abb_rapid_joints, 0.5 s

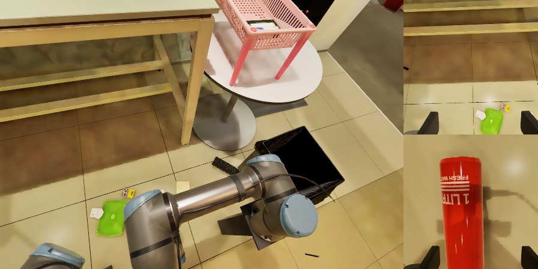R joints -1 -181 -97 13 98 44, 106 101 145, -11 9 -99, 70 -70 -14, 87. L joints -46 -53 -110 -86 72 41, 371 439 1053, 48 0 -88, -2 -100 -1, 88. Camera 86 -14 1394, 40 -29 -87, -34 -93 15
T_ROB_R: MoveAbsJ [-0.6,-181.2,-97.3,13.4,97.9,44.3], vmax, fine, tool0;
T_ROB_R: g_MoveTo 87.4;
T_ROB_L: MoveAbsJ [-46.2,-53.3,-109.7,-86.2,72.1,41.2], vmax, fine, tool0;
T_ROB_L: g_MoveTo 87.5;

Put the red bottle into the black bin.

T_ROB_R: MoveAbsJ [3.5,-184.1,-94.2,13.9,97.1,46.9], vmax, fine, tool0;
T_ROB_R: g_MoveTo 87.6;
T_ROB_L: g_MoveTo 87.6;
